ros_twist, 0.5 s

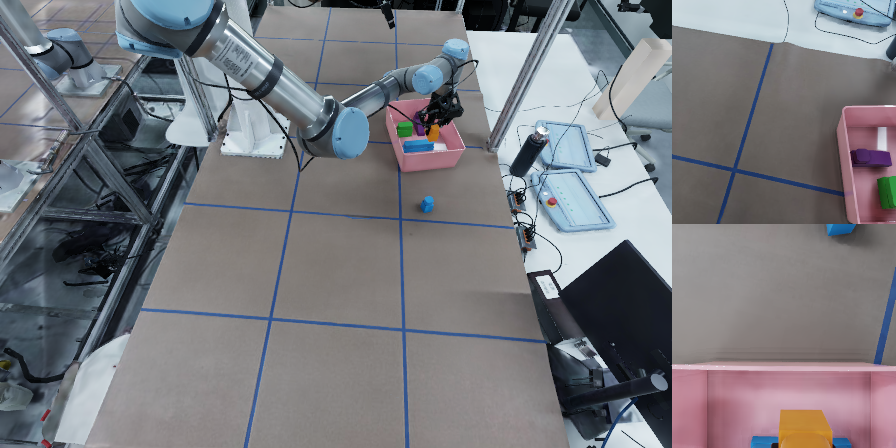R 699 -109 159, 0 1 -100, -98 -20 0, 31. L 523 248 369, 41 8 -91, 20 -98 0, 87. Camera 423 -1137 1021, -4 56 -83, 100 8 0

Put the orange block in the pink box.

right_twist: {linear: {x: 0.000, y: 0.000, z: -0.058}, angular: {x: 0.00, y: 0.00, z: 0.00}}
right_gripper: {position: 0.000}
left_twist: {linear: {x: 0.000, y: 0.000, z: 0.000}, angular: {x: 0.00, y: 0.00, z: 0.00}}
left_gripper: {position: 0.087}
